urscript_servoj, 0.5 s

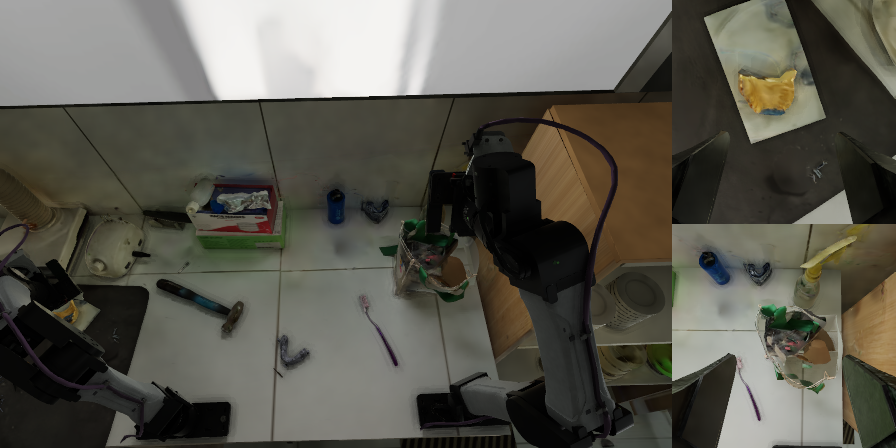R joints 20 77 116 -75 16 11, 282 -250 411, 82 1 -57, 1 -100 0, 87. L joints 53 103 77 -39 6 12, 246 619 84, 33 26 -91, 63 -77 1, 87. Camera -91 -28 991, 51 -1 -86, -4 -100 0
servoj([0.3491, 1.3485, 2.0283, -1.3145, 0.2788, 0.1989]) # right
rq_move(0) # right
servoj([0.9308, 1.8056, 1.3369, -0.6819, 0.1084, 0.2177]) # left
rq_move(0) # left

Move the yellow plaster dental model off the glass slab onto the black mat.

servoj([0.9412, 1.8404, 1.3171, -0.6381, 0.1009, 0.2043]) # left
